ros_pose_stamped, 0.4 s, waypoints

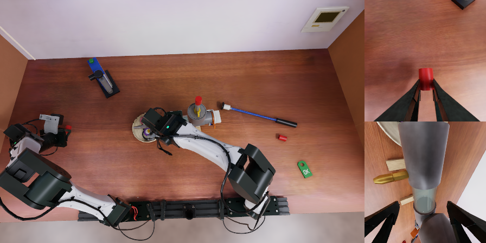R 320 33 119, 49 -12 -86, 87 10 48, 75. L 335 520 47, 59 -13 -80, -16 -99 5, 21. Camera 37 15 903, 35 0 -94, -4 -100 -1
right_pose: {position: {x: 0.3201, y: 0.0329, z: 0.1190}, orientation: {x: 0.659, y: 0.705, z: 0.129, w: 0.228}}
right_gripper: {position: 0.0755}
left_pose: {position: {x: 0.3351, y: 0.5197, z: 0.0467}, orientation: {x: 0.946, y: -0.068, z: 0.314, w: 0.047}}
left_gripper: {position: 0.0213}

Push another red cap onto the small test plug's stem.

right_pose: {position: {x: 0.3203, y: 0.0327, z: 0.1191}, orientation: {x: 0.659, y: 0.704, z: 0.129, w: 0.229}}
right_gripper: {position: 0.0757}
left_pose: {position: {x: 0.3337, y: 0.4077, z: 0.0718}, orientation: {x: 0.860, y: -0.383, z: 0.306, w: 0.139}}
left_gripper: {position: 0.0101}
